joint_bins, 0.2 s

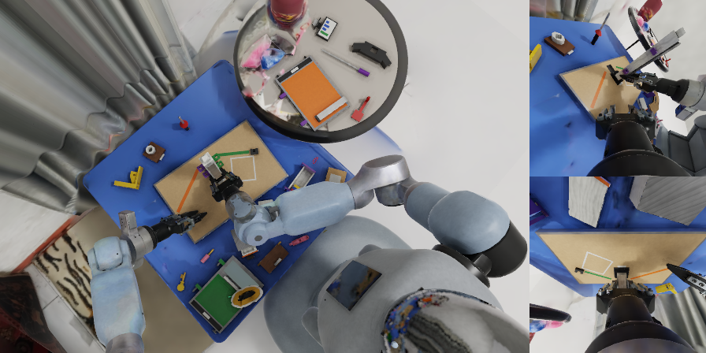R joints -36 80 -33 88 -111 13 -75, 512 1 54, 68 -13 -72, 19 98 0, 30. L joints -7 -51 77 -54 -74 26 61, 462 121 59, -20 -74 -64, -65 -39 65, 39. Camera 267 52 1304, 10 -11 -99, -73 -69 0

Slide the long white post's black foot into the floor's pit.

128 128 128 128 128 128 128 0 128 128 128 128 128 128 128 96
